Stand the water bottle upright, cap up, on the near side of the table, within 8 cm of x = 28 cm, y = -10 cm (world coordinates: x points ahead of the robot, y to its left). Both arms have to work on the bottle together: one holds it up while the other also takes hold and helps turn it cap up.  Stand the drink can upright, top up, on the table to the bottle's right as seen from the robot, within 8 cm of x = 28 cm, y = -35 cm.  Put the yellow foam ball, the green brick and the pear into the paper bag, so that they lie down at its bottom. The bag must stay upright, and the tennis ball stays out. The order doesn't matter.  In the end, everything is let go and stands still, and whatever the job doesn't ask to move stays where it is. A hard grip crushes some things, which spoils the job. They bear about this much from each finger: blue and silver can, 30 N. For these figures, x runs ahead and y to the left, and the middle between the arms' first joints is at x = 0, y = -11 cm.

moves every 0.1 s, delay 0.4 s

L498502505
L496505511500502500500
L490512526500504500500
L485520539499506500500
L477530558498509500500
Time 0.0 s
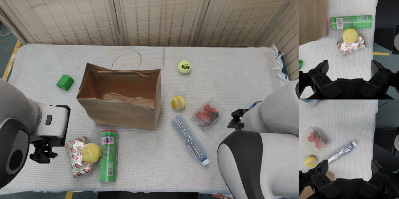C567 R562652279500600500496500400085e557568160 L434652282499600500498500400085e433567164

L471538573496511501500
L467544583495512502500
L466548589495513502500
L466549591495514503500
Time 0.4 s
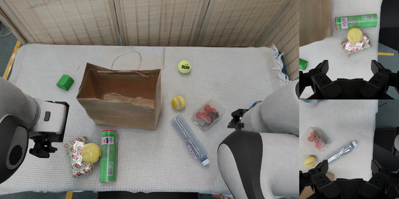C567 R562652279500600500496500400085e557568160 L432653288500600504495504400085e433566169

L467549591496514502500
L468548590496513502500
L470548589497513501500
L472549588497513499500
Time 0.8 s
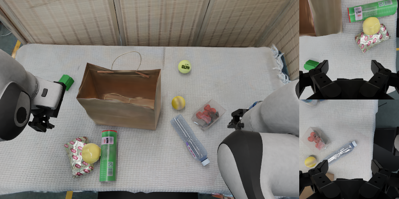C567 R562652279500600500496500400085e557568160 L423663309501600504484504401085e431560194

L473551587498512498500
L474556584498512498500
L475560581499511498500
L481561567499509498500
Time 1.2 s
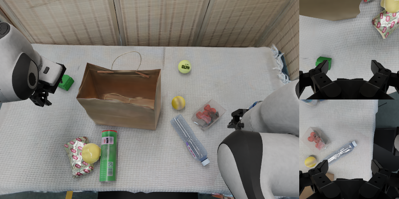C567 R562652279500600500496500400085e557568160 L413676333498600501471501404085e430564225

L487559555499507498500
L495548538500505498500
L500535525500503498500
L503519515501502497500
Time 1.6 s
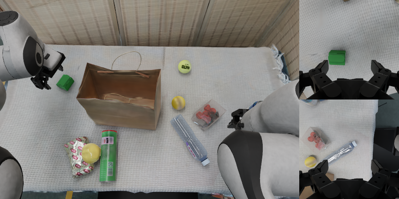C567 R562652279500600500496500400085e557568160 L404690355498600500461499408085e428576248

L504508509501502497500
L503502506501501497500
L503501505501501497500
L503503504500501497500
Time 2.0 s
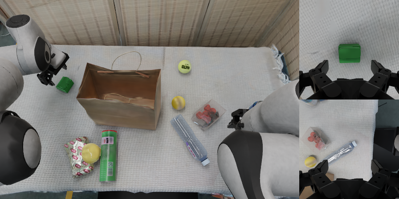C567 R562652279500600500496500400085e557568160 L400705365497600499457498410085e426588261

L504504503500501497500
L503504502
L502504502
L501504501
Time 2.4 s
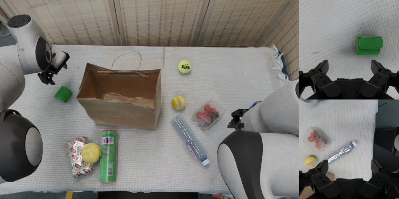C567 R562652279500600500496500400085e557568160 L400705366498600499456498410085e426589262

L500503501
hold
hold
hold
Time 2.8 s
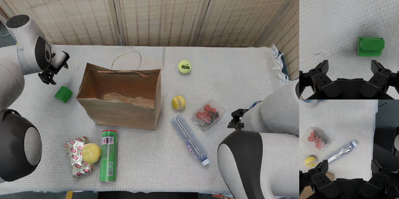C567 R562652279500600500496500400085e557568160 L401705366500600500456500410085e425589262

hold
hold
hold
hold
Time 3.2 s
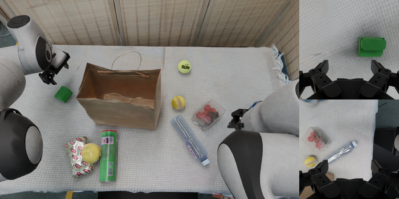C567 R562652279500600500496500400085e557568160 L401706367500600500456500410085e425590263

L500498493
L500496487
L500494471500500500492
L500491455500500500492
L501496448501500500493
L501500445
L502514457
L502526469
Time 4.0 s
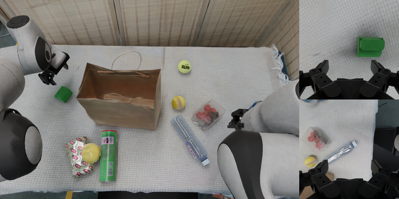C567 R562652279500600500496500400085e557568160 L401706365500600499456499410081e425589262

L503528480
L503526488
L502517494
L502510496
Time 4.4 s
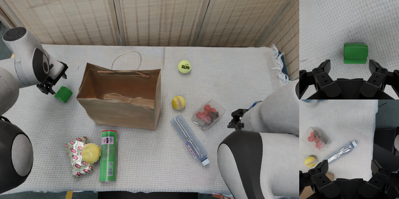C567 R562652279500600500496500400085e557568160 L401709354501600499456499410077e425584257

L501505497
L501502497
L502501497502500500460
L502502497502500500460
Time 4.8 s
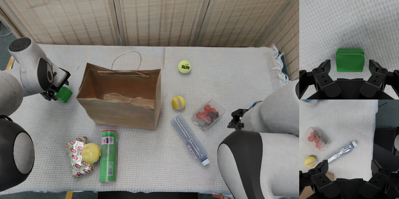C567 R562652279500600500496500400085e557568160 L401715351500600498456499410077e425585258

L502502496501500500460
L501501496501500500460
L501501496500500500460
L501501496500500500460
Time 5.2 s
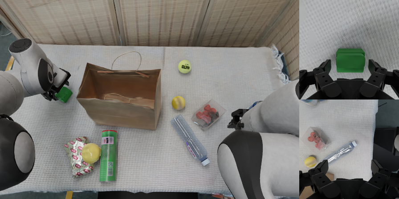C567 R562652279500600500496500400085e557568160 L401716351500600499456499410067e425585259

L501501496500500500460
L501501496
L501501496
L501501496
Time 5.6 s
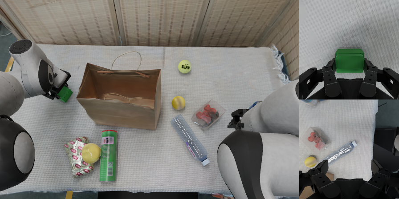C567 R562652279500600500496500400085e557568160 L401716351500600500456500410052e425585258

L501501496
L501501496
L501501497
L501501497
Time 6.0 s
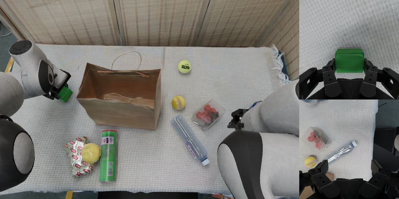C567 R562652279500600500496500400085e557568160 L401716351500600501456501410052e425585258

L501501497
L501501497
L501495497
L501490497
L502473497499501500490
L503456498499503500490
L506430498498508500490
L509411497498512500490
L513399495498517500490
